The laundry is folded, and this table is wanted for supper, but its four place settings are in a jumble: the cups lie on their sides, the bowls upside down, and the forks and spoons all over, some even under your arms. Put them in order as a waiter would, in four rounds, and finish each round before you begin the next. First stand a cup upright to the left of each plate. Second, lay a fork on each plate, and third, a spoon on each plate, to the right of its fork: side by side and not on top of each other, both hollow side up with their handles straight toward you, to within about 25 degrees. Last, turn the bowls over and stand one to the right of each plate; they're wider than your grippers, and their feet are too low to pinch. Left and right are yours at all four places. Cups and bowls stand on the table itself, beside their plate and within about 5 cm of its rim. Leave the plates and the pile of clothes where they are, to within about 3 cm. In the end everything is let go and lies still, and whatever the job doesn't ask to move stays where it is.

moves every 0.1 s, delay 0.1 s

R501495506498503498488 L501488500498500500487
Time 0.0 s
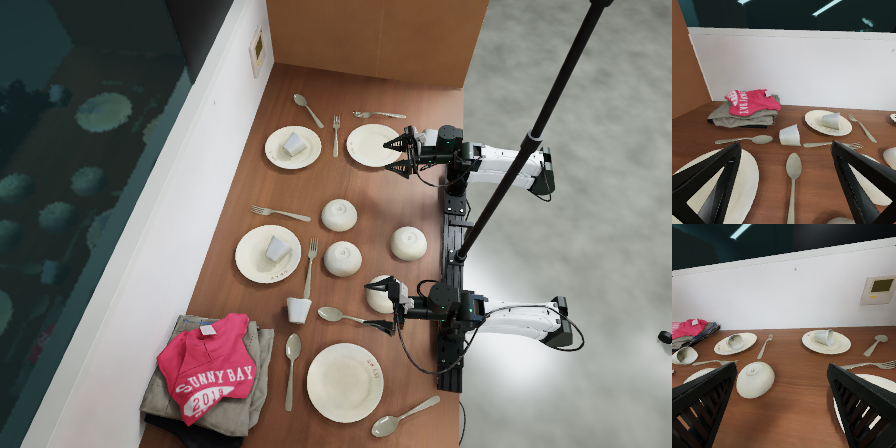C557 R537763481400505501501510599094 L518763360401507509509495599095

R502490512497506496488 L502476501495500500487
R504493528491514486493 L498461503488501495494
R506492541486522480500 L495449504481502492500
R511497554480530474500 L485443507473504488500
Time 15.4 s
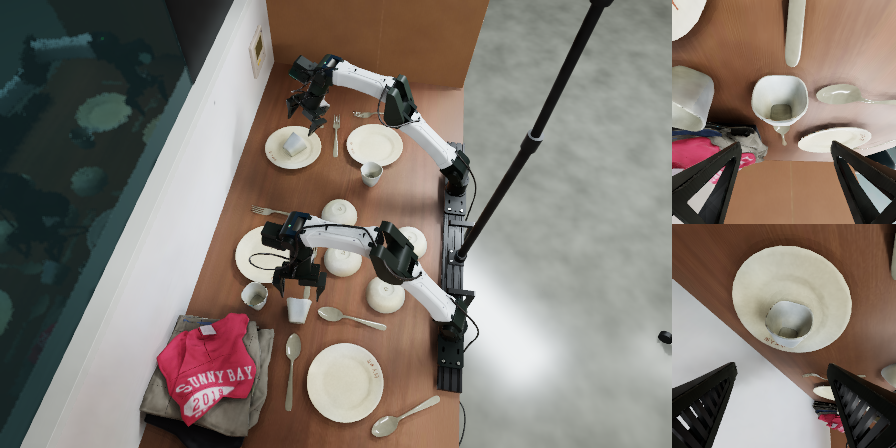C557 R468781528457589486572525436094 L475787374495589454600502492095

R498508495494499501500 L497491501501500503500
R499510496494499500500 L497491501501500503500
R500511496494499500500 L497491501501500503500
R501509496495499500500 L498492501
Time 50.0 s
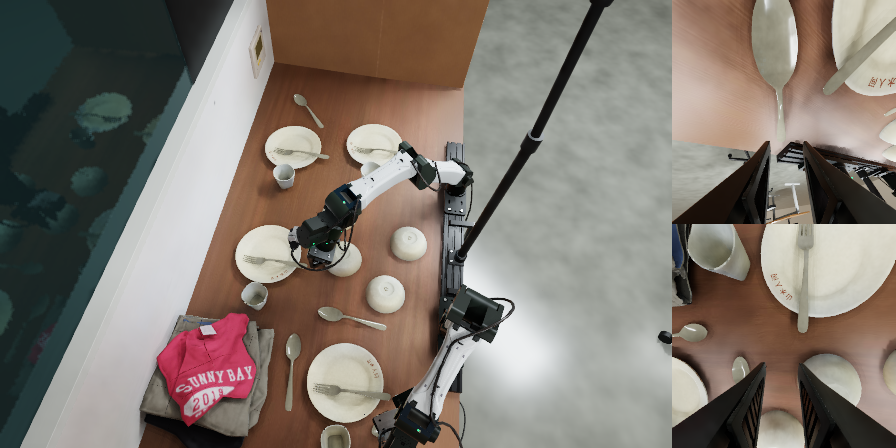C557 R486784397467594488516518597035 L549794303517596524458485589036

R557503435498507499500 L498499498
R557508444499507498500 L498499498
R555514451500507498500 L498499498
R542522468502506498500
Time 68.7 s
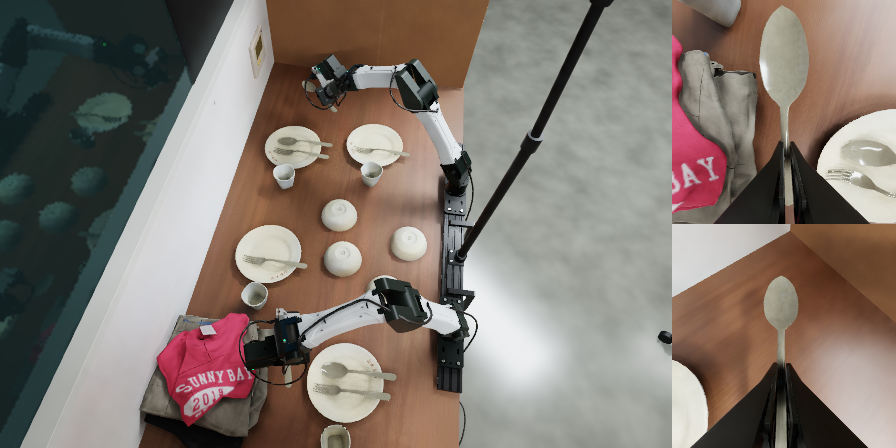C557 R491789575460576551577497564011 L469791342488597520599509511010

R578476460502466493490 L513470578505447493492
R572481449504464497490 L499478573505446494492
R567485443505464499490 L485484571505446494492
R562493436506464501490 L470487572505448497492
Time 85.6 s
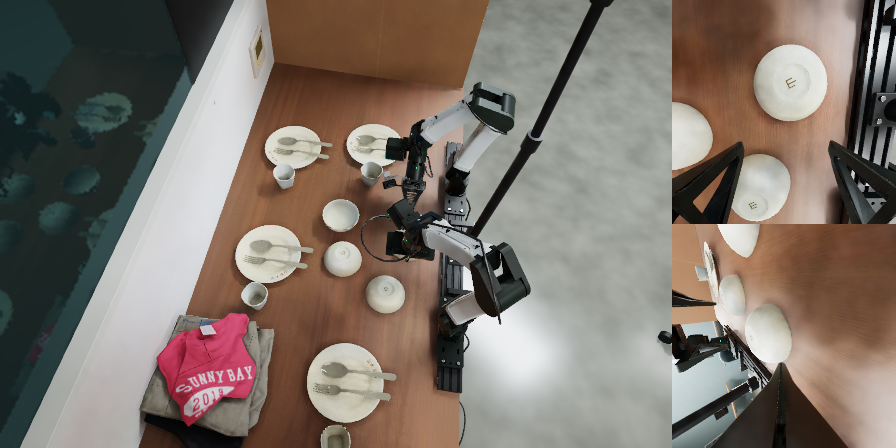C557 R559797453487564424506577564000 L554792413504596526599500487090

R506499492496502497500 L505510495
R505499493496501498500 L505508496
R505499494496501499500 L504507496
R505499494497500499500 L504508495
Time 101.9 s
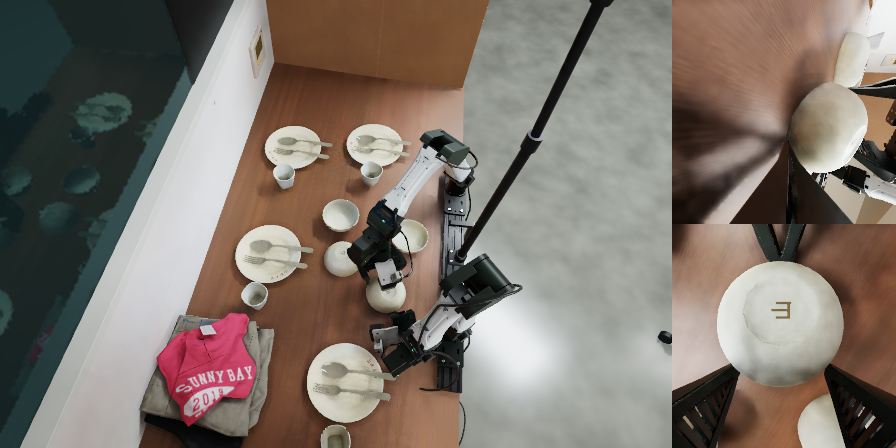C557 R534802395511596474405503470089 L542809372475563574477422559000

R535456447474487491500 L501497506
R535457447474488491500 L501497506
R537453447474488490500 L501497506
R539450447474488488500 L501497506
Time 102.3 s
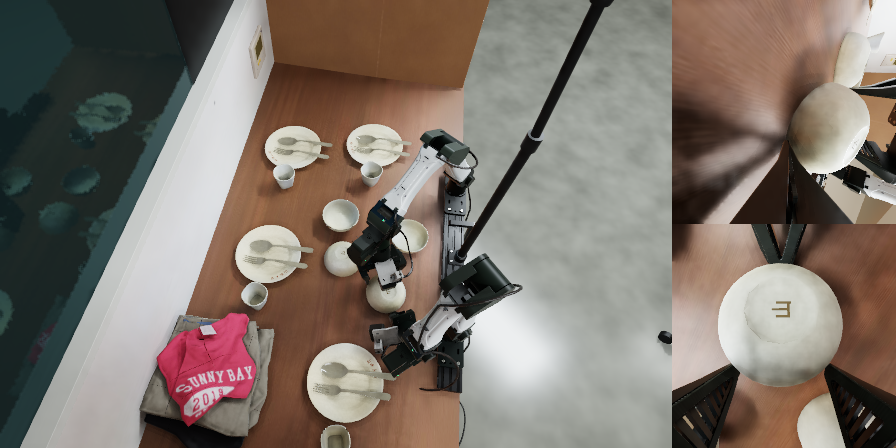C557 R534801395511596474405503470089 L542809372475563574477422559000

R539449445474489488500 L502497505
R540450445475489488500 L502497505
R540455444477490489500 L502498505
R539459444478491489500 L501498504
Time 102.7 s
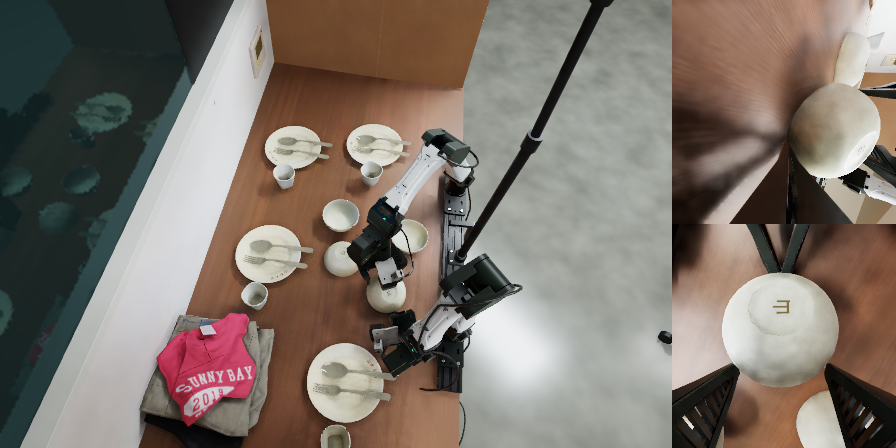C557 R534798394512595472405503470090 L542809372475563574477422559000

R539462443479491489500 L502497504
R538465442480492489500 L502497504
R535469442482493490500 L501498503
R532474445483494491500 L501498503
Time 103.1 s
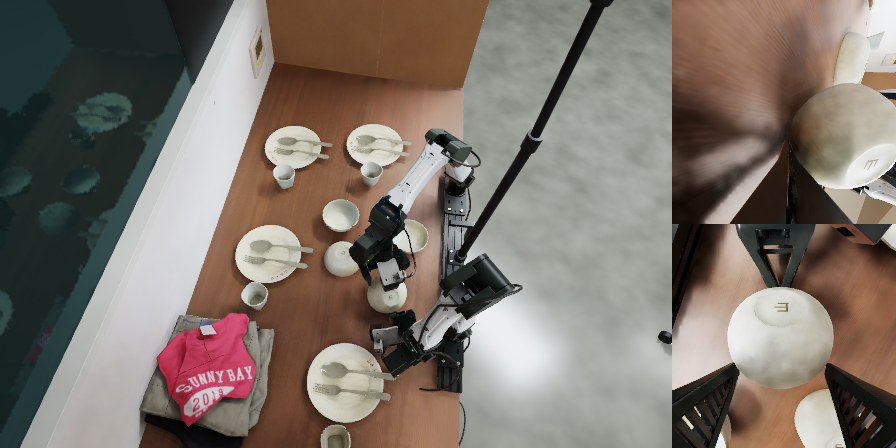C557 R535793389511595470404502470090 L542809371475563573478422559000

R528481450486495492500 L501498503
R523491463492497493500 L502498503
R520498471496498494500 L503498500
R513501478498499496500 L503498496
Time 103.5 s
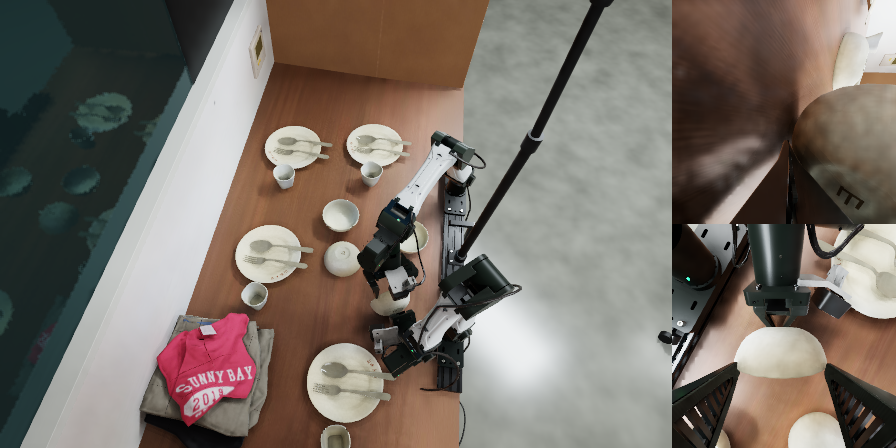C557 R540786376514591460406500467089 L542809372475562574478422558000

R505492480498501499500 L504498492
R501484479496501500500 L501498486
R501486485497501500500 L497498487497502504500
R501491493 L495500488496502504500
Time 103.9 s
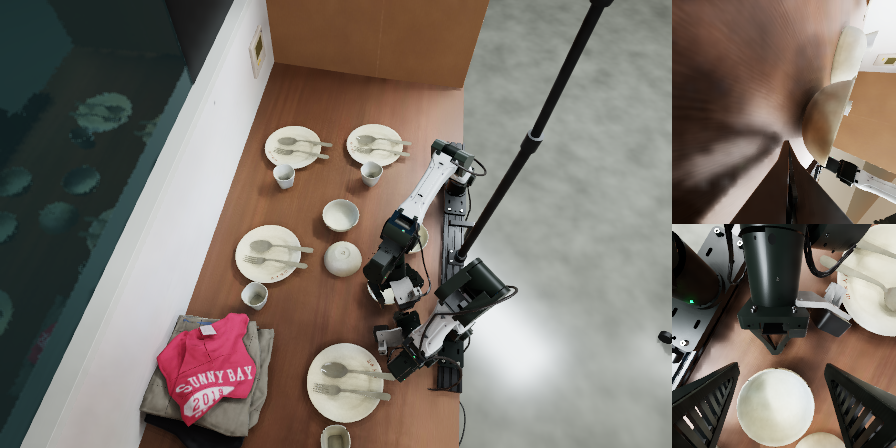C557 R542786370515590459406500467089 L545808371475559577476420554000

R500495498 L496501491496502503500
R499495498 L497501492496501501500
R499494498 L497501492496501501500
R499494498 L497501492497501501500
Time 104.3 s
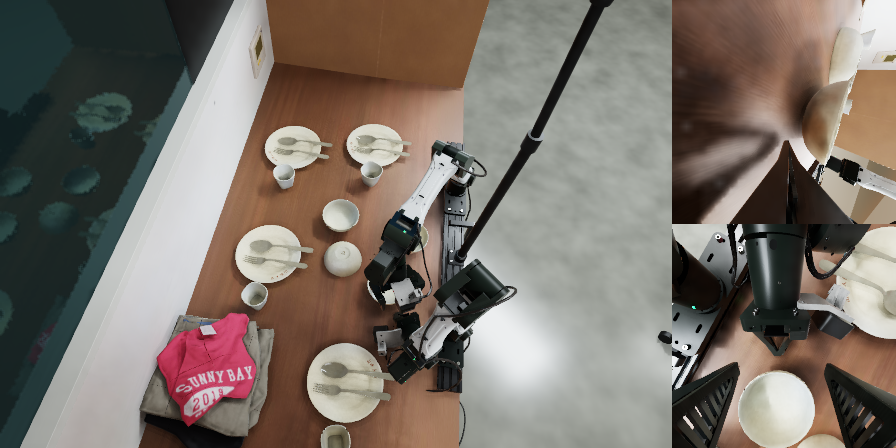C557 R543786369515590459405501467089 L544808371475559577479419555000

R499494498 L497501493497501501500
R500496499 L498501496
R500498500
hold
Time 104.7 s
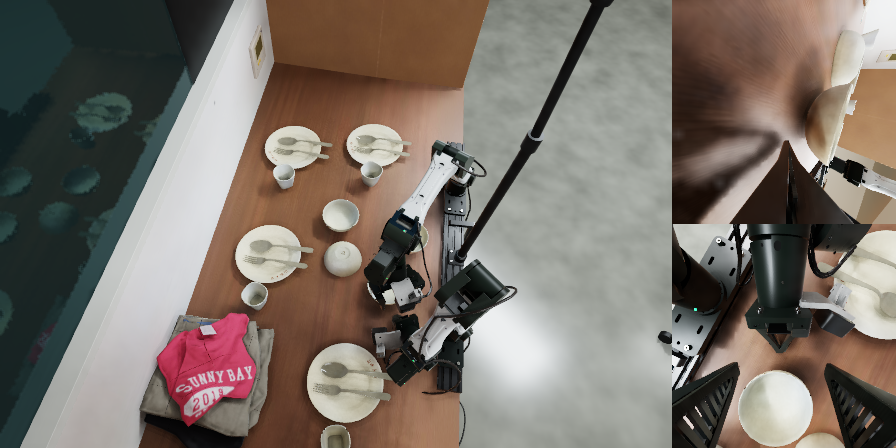C557 R542785369515590459405501467089 L543809369475561575480421558000

hold
hold
R499489503498500501500 L495495494498499502500
R497479505497500502500 L490490487496499505500
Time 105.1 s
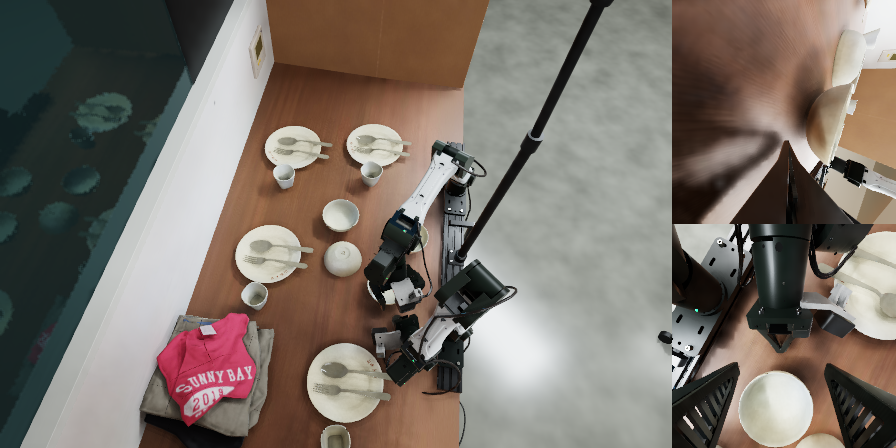C557 R542785369515590459405501467089 L543808369475561575480421558000

R493473516497500503500 L492482479495500506500
R489466523496500504500 L498477475494501505500
R476463540494501505500 L499474476491510509500
R468466554494501506500 L497474478488519513500
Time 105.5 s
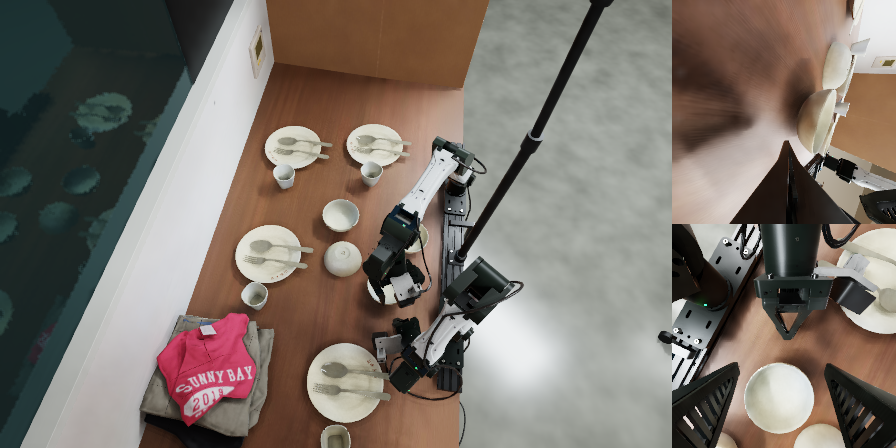C557 R541781373515590458405502468089 L543801364474561575479421558000

R462479568495502506460 L487480487485533518540
R460489575496501507460 L480486496483543521540
R464496581496501508472 L473487511483551525523
R467497584495501510490 L470487520485554526500
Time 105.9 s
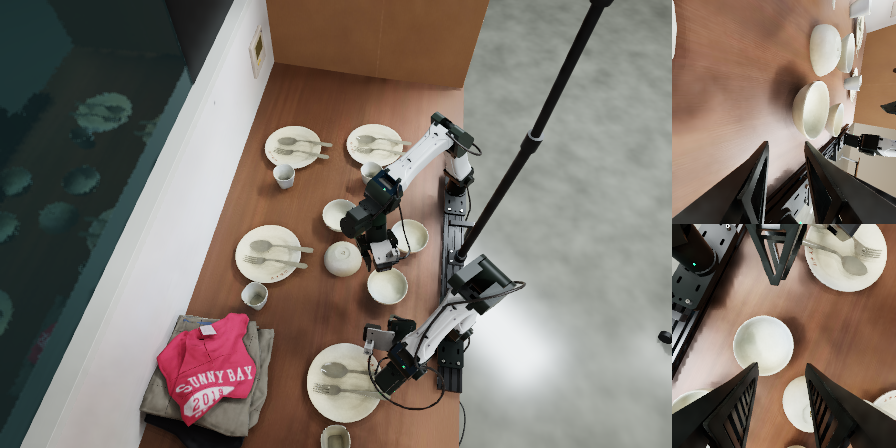C557 R527776395509588454403497476048 L537794360489569572514430570040

R474497585494500512495 L469483530487555528500
R480497586494500513500 L469481537489555529500
R491501587495500514500 L475483544491553528500
R498504587496500515500 L480487547493550526500
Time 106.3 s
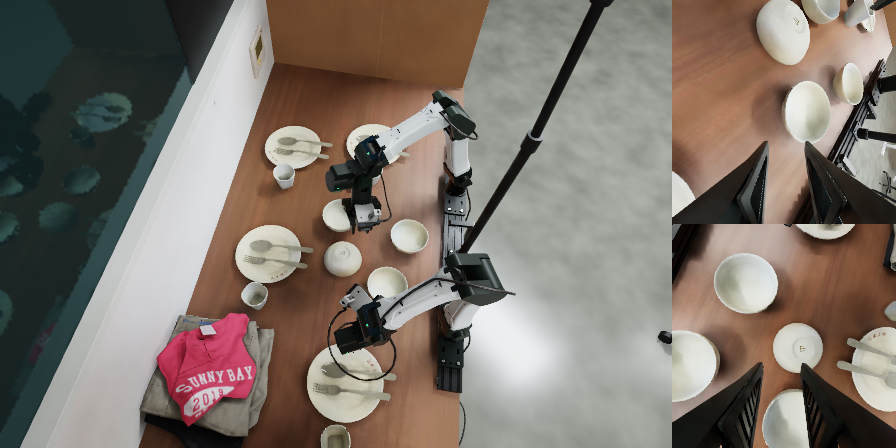C557 R517778425499587450402489484041 L526787371508578562572453551040

R506513576497500513500 L488499539496540520500
R509520564498499512500 L492509530497530515500
R512526541498497508500 L497516516498518509500
R512527525499496505500 L500516508499510505500
